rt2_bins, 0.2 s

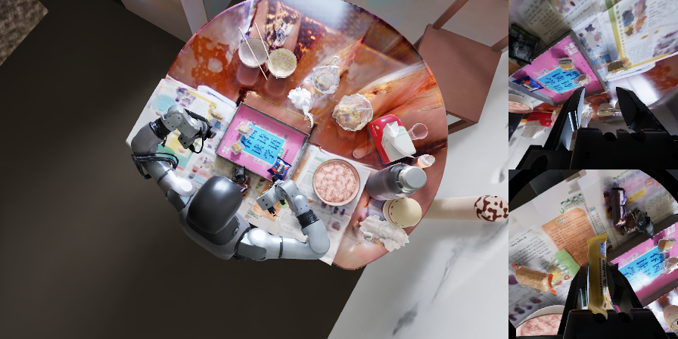R 186 -96 96, -11 22 -97, 37 91 16, 21. L 243 215 157, 32 -7 -94, 35 94 5, 46. Camera 87 -80 1320, 10 7 -99, 56 -83 0

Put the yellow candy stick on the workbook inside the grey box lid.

0 135 136 128 138 131 117 204 128 128 128 128 128 128 115
